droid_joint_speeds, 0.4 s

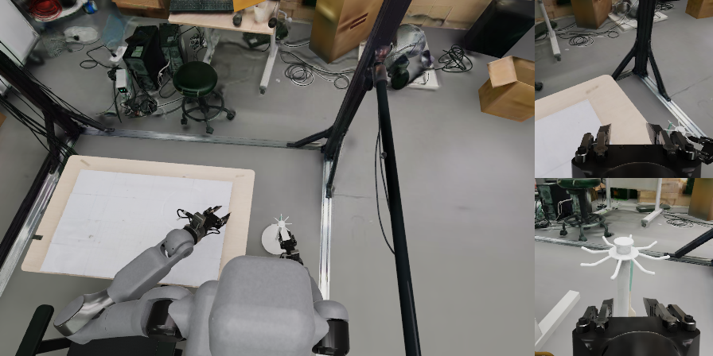R joints -65 80 5 45 9 25 -1, 427 -117 -274, 84 29 -46, 33 -94 0, 41. L joints 79 -29 -20 -136 -61 40 -18, 398 163 134, 65 -37 -66, -49 -87 0, 49. Camera 49 -30 1287, 41 2 -91, 8 -100 2

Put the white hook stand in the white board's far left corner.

[0.27, 0.13, -0.02, -0.44, -0.01, 0.13, -0.03, 0.60, 0.00, 0.00, 0.00, 0.00, 0.00, 0.00, 0.00, 0.45]
